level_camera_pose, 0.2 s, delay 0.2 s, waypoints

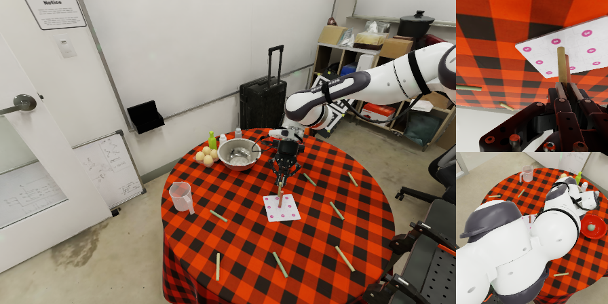R 176 627 582, -24 72 -65, 93 -3 -38, 8. Camera 709, -3 62 78, 100 4 0
R544657395476572435593497462008

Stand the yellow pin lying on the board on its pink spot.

R543659396474569433593500463000
